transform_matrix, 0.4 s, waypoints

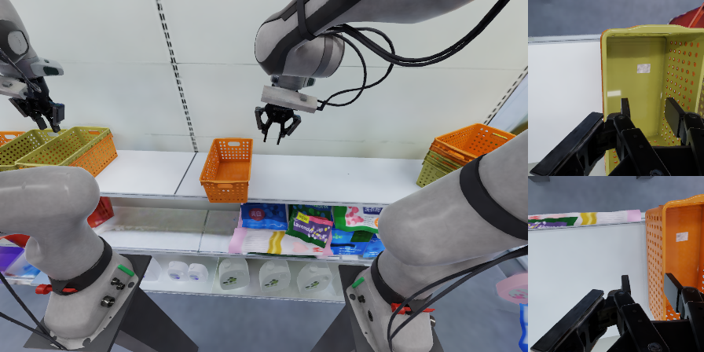R 355 -70 245, -5 20 -98, 1 98 20, 38. L 372 660 256, -5 19 -98, 3 98 19, 40. Camera -227 -74 622, 74 4 -68, 5 -100 0
right matrix: -0.999 0.010 -0.045 0.355 0.001 0.980 0.197 -0.070 0.046 0.197 -0.979 0.245; gripper: 0.038
left matrix: -0.998 0.030 -0.050 0.372 0.020 0.981 0.193 0.660 0.055 0.191 -0.980 0.256; gripper: 0.040

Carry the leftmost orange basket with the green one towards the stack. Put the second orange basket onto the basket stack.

right matrix: -0.997 -0.045 -0.061 0.353 -0.056 0.981 0.188 0.020 0.051 0.191 -0.980 0.232
left matrix: -0.998 0.032 -0.051 0.372 0.021 0.981 0.193 0.660 0.056 0.191 -0.980 0.256
